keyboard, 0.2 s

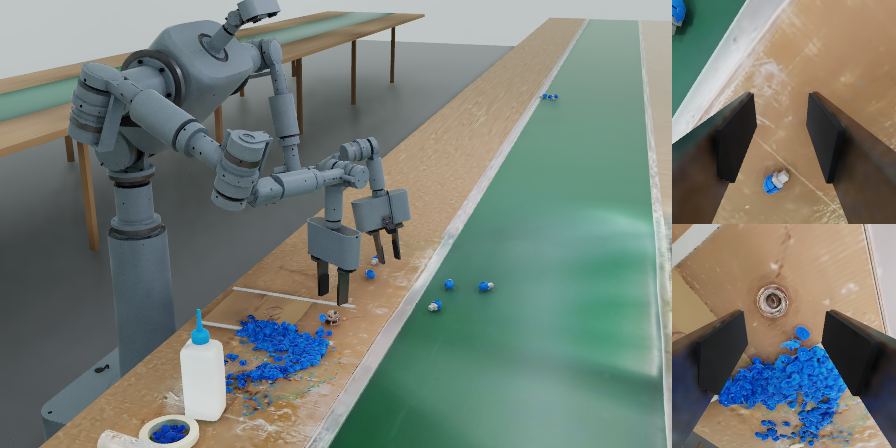R -7 779 1644, -1 100 0, 66 0 -75, 61. L 145 794 1917, 17 98 -10, -92 12 -38, 40. Camera 865, 0 34 94, 100 0 0

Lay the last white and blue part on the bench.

L> d34 f6 s7 e7 l1 x1
